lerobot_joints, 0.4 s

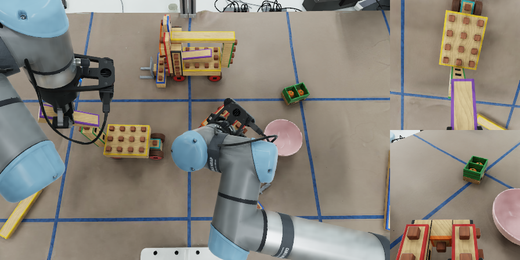R joints 20 -48 97 -116 69 124, 453 -150 96, 44 -45 -78, -72 -69 -1, 32. L joints -43 -131 -120 -40 -111 33, 422 259 284, -4 28 -96, -99 -12 1, 31. Camera 186 -21 805, 35 -1 -94, -2 -100 0
{"right_j1.pos": 20.0, "right_j2.pos": -47.7, "right_j3.pos": 96.5, "right_j4.pos": -116.5, "right_j5.pos": 69.4, "right_j6.pos": 123.7, "right_grip.pos": 36, "left_j1.pos": -42.9, "left_j2.pos": -131.3, "left_j3.pos": -120.0, "left_j4.pos": -39.9, "left_j5.pos": -110.6, "left_j6.pos": 32.5, "left_grip.pos": 36}

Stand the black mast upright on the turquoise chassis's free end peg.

{"right_j1.pos": 25.7, "right_j2.pos": -48.8, "right_j3.pos": 102.6, "right_j4.pos": -105.0, "right_j5.pos": 90.4, "right_j6.pos": 130.8, "right_grip.pos": 0, "left_j1.pos": -42.9, "left_j2.pos": -131.3, "left_j3.pos": -120.0, "left_j4.pos": -39.9, "left_j5.pos": -110.6, "left_j6.pos": 32.5, "left_grip.pos": 0}
